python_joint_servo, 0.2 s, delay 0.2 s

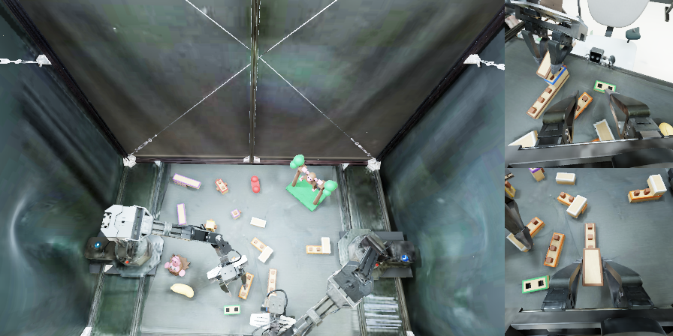R joints 39 39 -21 -30 104 138, -186 -82 81, 69 -7 -72, -11 -99 -1, 31. L joints 1 12 29 -74 50 117, -152 47 101, -75 -35 -57, -42 91 0, 46. Camera -223 8 1241, 45 -1 -89, 1 -100 2
right.servo_j([0.686, 0.688, -0.368, -0.528, 1.807, 2.417])
right.gripper.move(0.031)
left.servo_j([0.023, 0.204, 0.505, -1.293, 0.880, 2.036])
left.gripper.move(0.046)

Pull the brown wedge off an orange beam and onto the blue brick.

right.servo_j([0.686, 0.700, -0.377, -0.530, 1.809, 2.418])
right.gripper.move(0.000)
left.gripper.move(0.047)
